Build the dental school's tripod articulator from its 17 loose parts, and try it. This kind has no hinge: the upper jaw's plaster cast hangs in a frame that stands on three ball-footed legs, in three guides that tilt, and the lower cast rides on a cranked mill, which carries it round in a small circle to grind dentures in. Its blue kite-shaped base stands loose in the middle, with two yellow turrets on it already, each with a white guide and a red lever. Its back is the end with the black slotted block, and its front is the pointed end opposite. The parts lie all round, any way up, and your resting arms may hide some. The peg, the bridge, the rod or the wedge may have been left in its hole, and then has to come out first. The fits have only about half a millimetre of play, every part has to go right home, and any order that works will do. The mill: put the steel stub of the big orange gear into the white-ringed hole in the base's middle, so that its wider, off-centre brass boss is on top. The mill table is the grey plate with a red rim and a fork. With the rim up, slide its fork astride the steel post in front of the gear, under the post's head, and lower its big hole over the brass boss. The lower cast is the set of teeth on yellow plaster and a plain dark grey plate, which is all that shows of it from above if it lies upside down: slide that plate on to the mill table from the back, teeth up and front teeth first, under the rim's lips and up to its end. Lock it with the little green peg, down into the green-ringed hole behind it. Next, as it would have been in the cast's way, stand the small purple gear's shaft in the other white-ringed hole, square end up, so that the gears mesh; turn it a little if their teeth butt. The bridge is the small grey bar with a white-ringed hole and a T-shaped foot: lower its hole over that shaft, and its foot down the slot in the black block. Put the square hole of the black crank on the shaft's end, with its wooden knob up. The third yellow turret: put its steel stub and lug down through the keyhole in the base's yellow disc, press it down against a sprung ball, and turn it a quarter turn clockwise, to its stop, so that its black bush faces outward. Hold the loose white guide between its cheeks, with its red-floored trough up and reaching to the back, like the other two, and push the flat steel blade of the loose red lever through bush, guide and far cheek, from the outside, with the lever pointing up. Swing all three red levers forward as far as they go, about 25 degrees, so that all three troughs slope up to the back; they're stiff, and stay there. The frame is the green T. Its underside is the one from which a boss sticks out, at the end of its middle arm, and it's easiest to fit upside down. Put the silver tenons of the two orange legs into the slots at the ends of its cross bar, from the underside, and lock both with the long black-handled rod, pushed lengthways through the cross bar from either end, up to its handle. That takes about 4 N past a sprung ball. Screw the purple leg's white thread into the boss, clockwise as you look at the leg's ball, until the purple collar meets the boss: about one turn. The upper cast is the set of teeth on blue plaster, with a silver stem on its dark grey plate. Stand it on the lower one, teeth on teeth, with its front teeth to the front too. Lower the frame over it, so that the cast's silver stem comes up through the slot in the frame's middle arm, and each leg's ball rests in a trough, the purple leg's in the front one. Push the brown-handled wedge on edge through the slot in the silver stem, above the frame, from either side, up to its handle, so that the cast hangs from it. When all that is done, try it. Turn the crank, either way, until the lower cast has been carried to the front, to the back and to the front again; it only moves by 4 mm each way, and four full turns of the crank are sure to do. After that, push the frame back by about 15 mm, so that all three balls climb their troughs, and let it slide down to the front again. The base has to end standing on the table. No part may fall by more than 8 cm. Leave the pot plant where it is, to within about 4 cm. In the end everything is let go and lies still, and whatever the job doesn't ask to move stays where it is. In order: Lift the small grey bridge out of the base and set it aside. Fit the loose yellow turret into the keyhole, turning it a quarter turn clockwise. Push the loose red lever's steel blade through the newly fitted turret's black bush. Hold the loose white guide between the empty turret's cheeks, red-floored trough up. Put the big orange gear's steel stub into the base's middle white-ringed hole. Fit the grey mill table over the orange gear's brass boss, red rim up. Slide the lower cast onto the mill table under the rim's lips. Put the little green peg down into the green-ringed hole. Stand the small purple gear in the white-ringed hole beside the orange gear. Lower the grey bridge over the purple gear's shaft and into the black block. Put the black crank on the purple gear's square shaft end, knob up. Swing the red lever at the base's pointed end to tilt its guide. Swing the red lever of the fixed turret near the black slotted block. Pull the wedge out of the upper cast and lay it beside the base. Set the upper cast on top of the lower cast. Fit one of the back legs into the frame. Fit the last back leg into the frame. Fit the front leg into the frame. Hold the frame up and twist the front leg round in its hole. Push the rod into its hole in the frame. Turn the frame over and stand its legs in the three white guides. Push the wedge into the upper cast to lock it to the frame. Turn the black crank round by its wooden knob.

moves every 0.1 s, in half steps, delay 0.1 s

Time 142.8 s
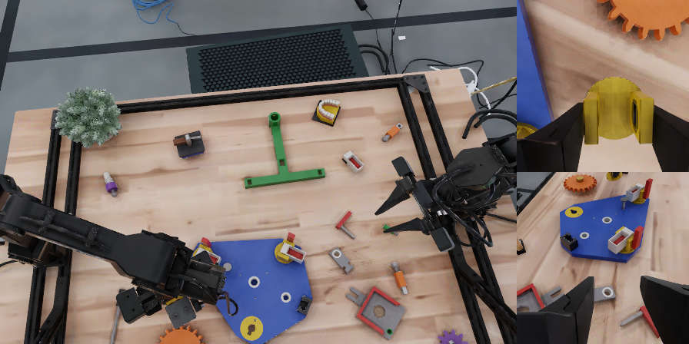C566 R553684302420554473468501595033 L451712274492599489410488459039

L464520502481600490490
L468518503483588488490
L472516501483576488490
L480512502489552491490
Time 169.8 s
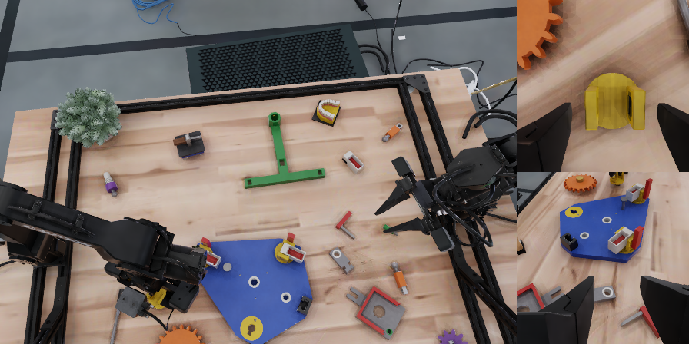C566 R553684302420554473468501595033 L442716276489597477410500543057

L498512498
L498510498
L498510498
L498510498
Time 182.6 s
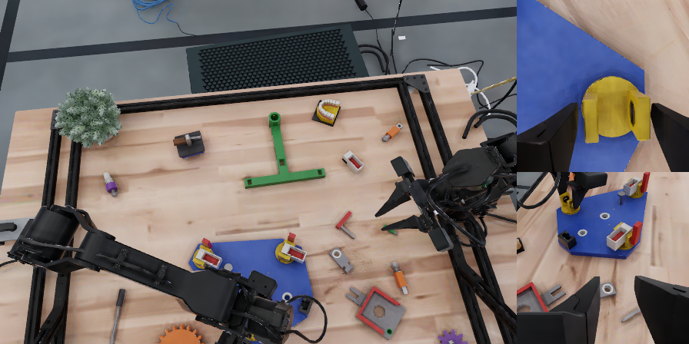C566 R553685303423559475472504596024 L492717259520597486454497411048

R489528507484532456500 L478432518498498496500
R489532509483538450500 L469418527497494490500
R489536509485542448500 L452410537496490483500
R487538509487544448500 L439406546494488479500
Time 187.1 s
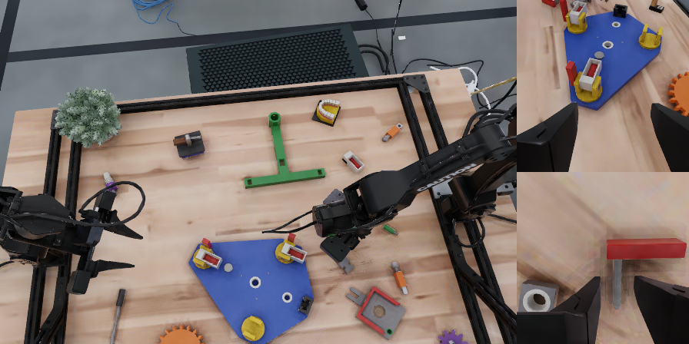C566 R546724309498600503569499572018 L440686290579560489487499401048

R498500500500500500488
hold
hold
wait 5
R500492500 L515496495498498496480
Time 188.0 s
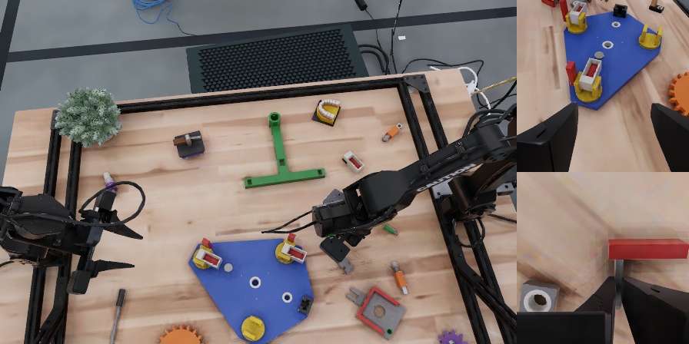C566 R546725309498600503569499572004 L440686290579560489487499401048

R500484500 L529490491497496494480
R498472500500492504497 L562482480491492487488
R498464498501486506496 L587478475487490485500
R492464495505472513497 L609480457480488478500
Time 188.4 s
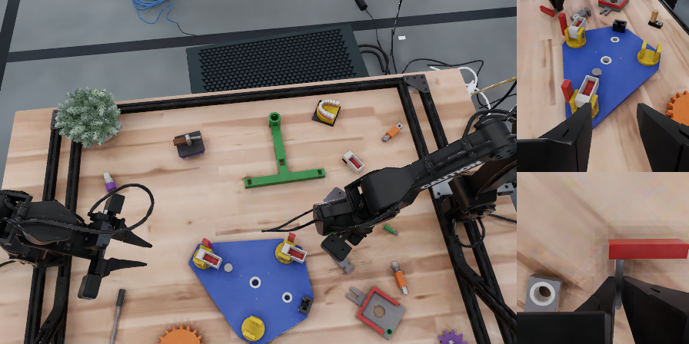C566 R546721309497600503567500574005 L448684287583554489490496401029

R491468493506462517497 L620484444477484474500
R487478491512448523497 L611496437474486475500
R485486488513440527497 L599502440476488477500
R483488486519432532497 L573514455483492486500
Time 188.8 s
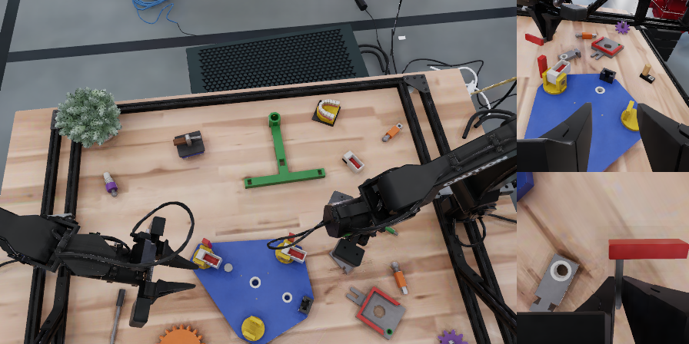C566 R544715307483598505542502591005 L471683276591539490497482402029

R482484484523426534497 L555516469489494491500
R474476479530422537497 L536512486494498495500
R470472477534422540497 L523508494
R449466467540426540497 L510502499
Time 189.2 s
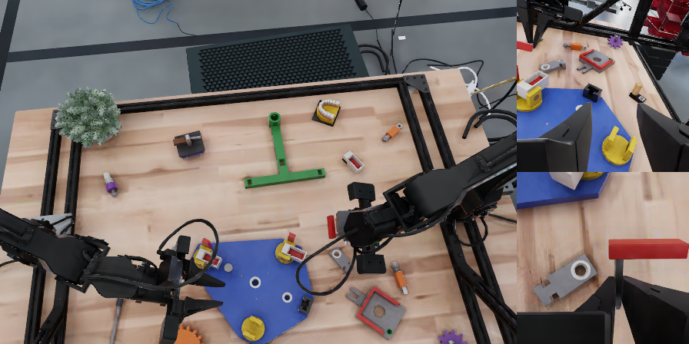C566 R539712303457590505492491599004 L481685271594533491499475403029

R430462459542428540497
R405458446544436541497
R390460439544442539497
R382458430548448541497
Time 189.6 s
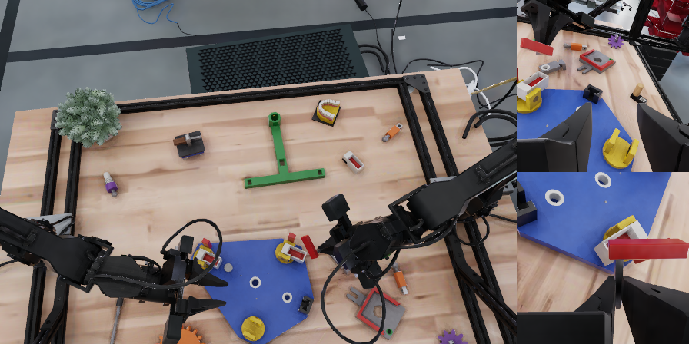C566 R524705294432574500454457577004 L482686271594533491499475403029

R383460426552452543496
R396468431552458541497
R412474439549466537497
R440482456536478526497
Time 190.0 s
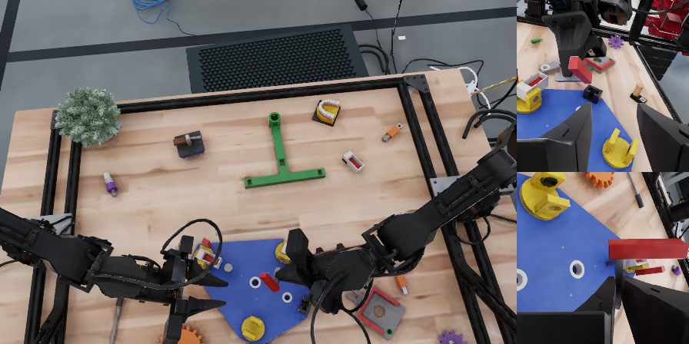C566 R502700279415552496451423540005 L482686271594533490499475403029

R461488470524486519496
R481494486511494509496
R494498495
hold
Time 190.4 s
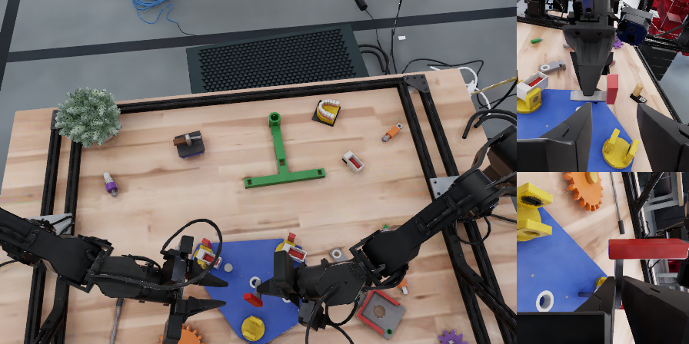C566 R495698274410543495457413523005 L482686271594533490499475403029

hold
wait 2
L506504499
L510504497
L521504496
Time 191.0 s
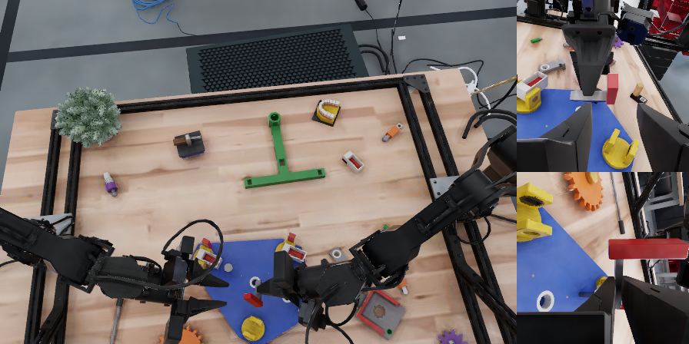C566 R495698274410543495457413523005 L483686271594533491499475403029

L528506497
L531508495502500498500
L526508497
L522508498
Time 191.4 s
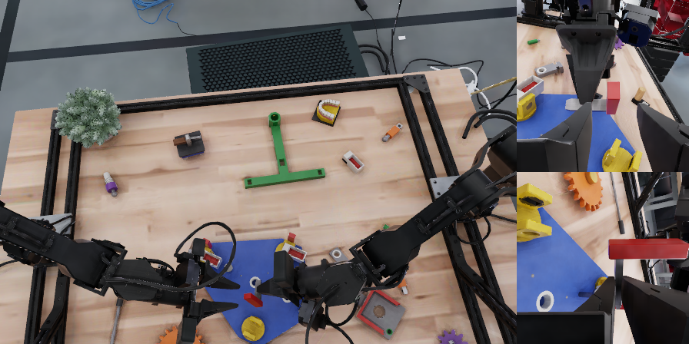C566 R495698274410543495457413523005 L488688270594533491499476403029

L516504498
L512504497
L512502497
L510504497
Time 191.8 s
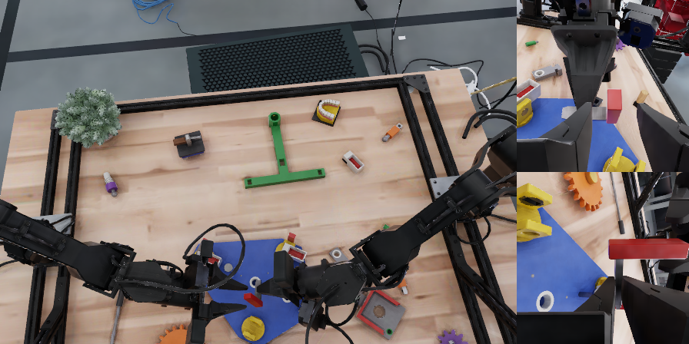C566 R495698274410543495457413523005 L491689270594533491499476403029

L510502499
L508502499
L508502499
L508502499
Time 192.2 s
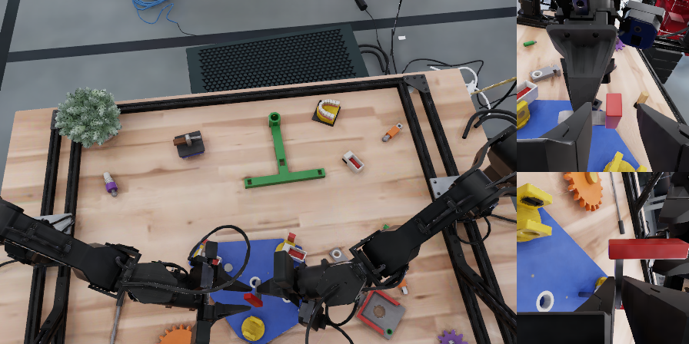C566 R495698274410543495457413523005 L493689269594533491499476403029

L506502499500502500472
L502502500500502500472
L500500500500500500483
L500500500500500500491
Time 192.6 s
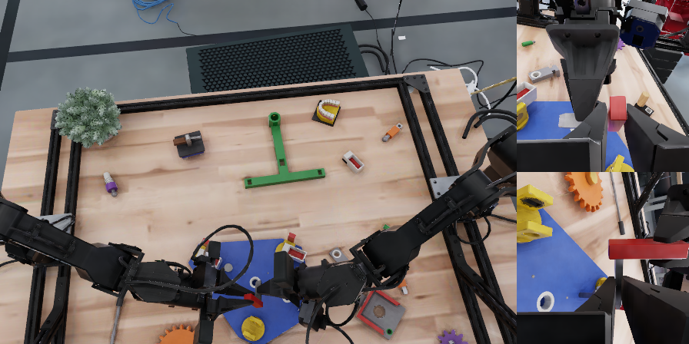C566 R495698274410543495457413523004 L494690270594533490498476403010

L500500500500500500491
L500500498500500500491
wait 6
R500500500500500500514
R500502500500500500511
R500502500500500500508
hold
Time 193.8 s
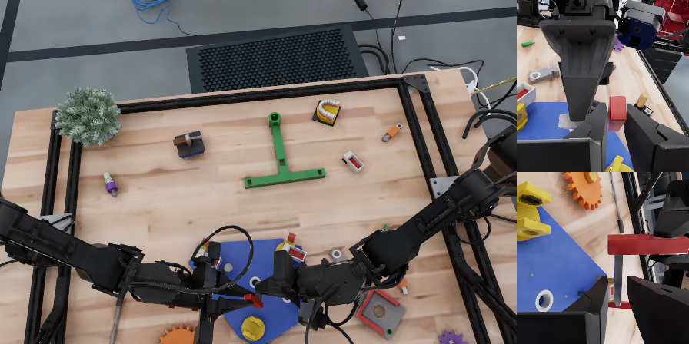C566 R495698274410543495457413523014 L494690269594533490498476403010

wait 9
R508496501
R514492501
R527488513496504498500 L491494507502502502491
R538484524490508495500 L481488512506502505491
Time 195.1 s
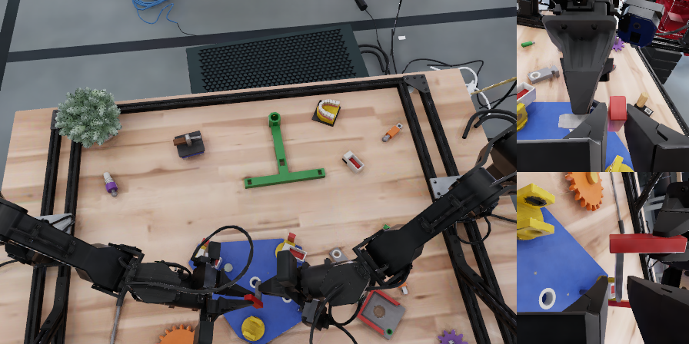C566 R497697275410543495457413523014 L494689269594533490498477403010

R549486551481520490526 L461474526509504507491
R555488572473528487526 L446468535513504509491
R563496595463542484517 L421468546515506514491
R568502607458550482500 L401472548516508518491
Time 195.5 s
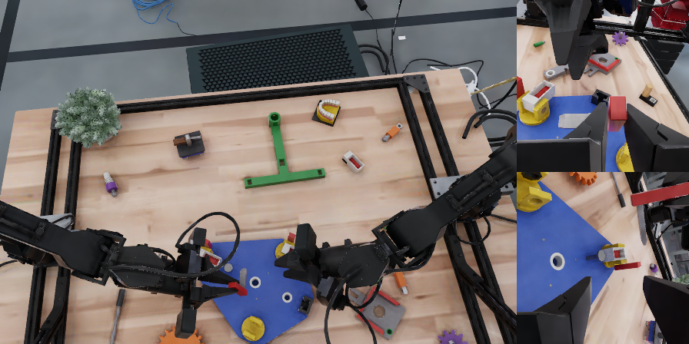C566 R507694286413549502456421542038 L485684275592539490497483402010

R575508610455554483500 L388484551516508518491
R581512609455556485500 L385492547516508518491
R586518599457558488500 L381508540514510518491
R587522595457562488500 L382516536512510517491
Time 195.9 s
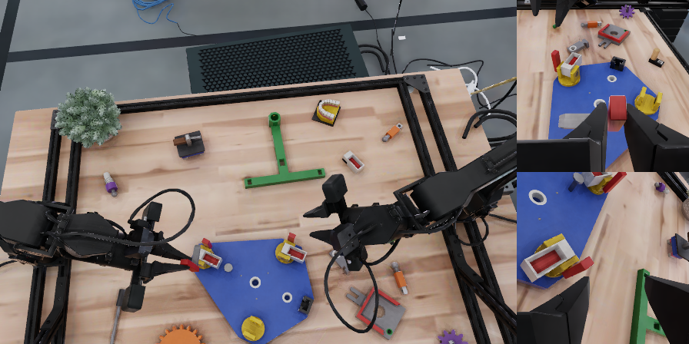C566 R522695308423562518472443578039 L463681284586550490493493401010

R582530587461564490500 L397524526509508513491
R574532580462564494500 L414524519507506511491
R565536569464562496500 L440520512505504509491
R558536562466562497500 L461514508503502506491
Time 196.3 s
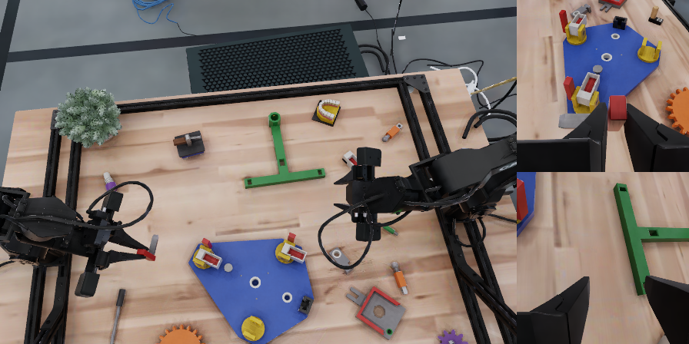C566 R537700325439573531509468594039 L443685289580559489488498401010

R553532554468562499500 L482508502
R555530550472562499500 L496502502
R558530546474562501500
R558528540474562501500
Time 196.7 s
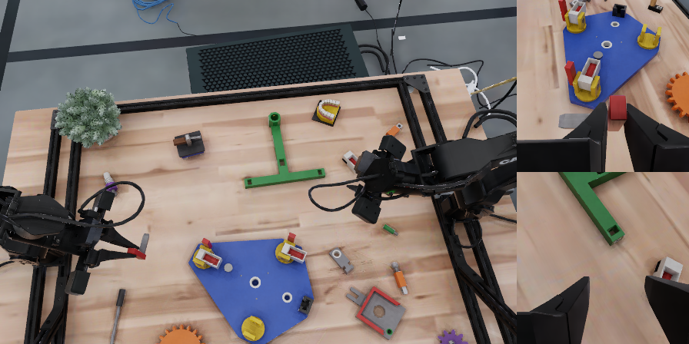C566 R548706336455581539549486586039 L439686290579560489487499401010

R551524531478554502500
R546520525482546502500
R533514515490532501500
R523508510492522501500
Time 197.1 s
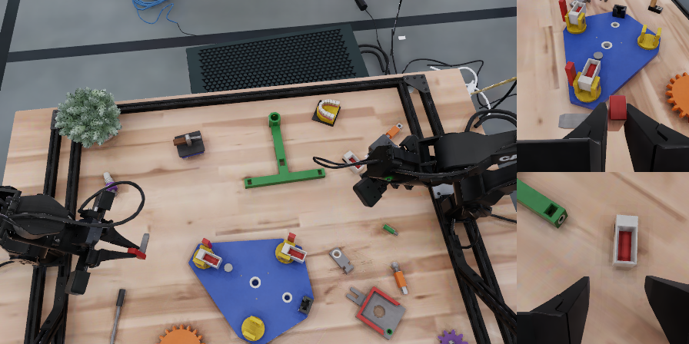C566 R558711343469586541577497564039 L439686290579560489487499401010

R510504505496510502500
R504502502
hold
hold
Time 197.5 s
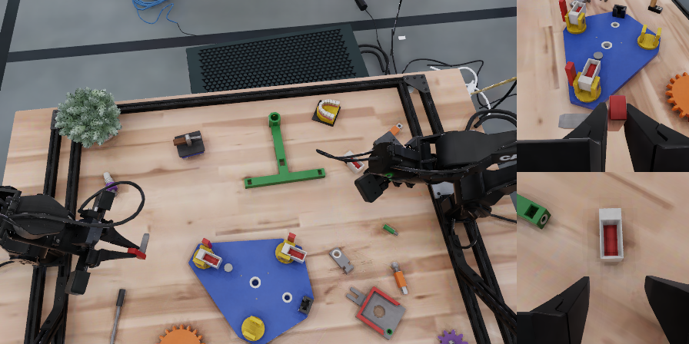C566 R560712344471587541581499559039 L439686290579560489487499401010

hold
R498504502
R495510506
R493516507
R491518507502498498500
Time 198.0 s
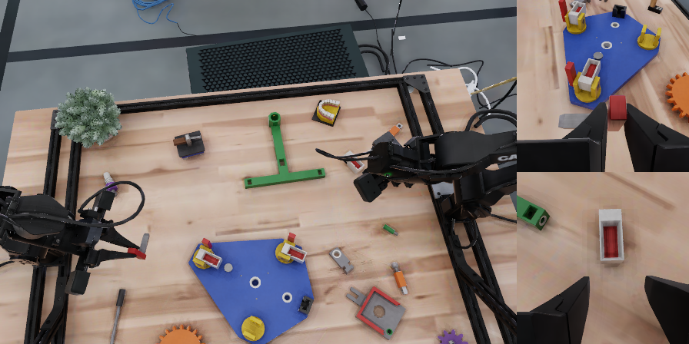C566 R560713345471587541581500558039 L439686290579560489487499401010

R491518509
R495514508
R497512506
R498514504
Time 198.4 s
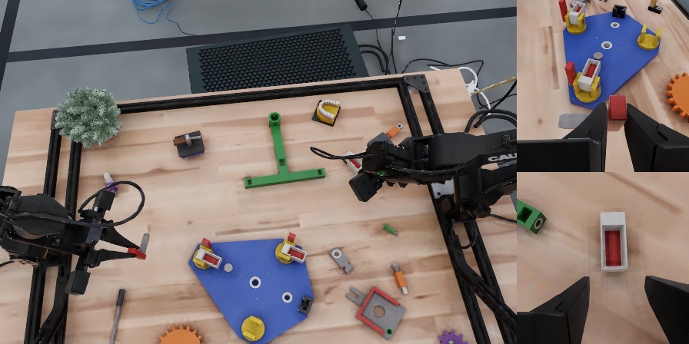C566 R558716346471586541581499559039 L439686290579560489487499401010

R495514506
R495514506
R495512506
R498510504
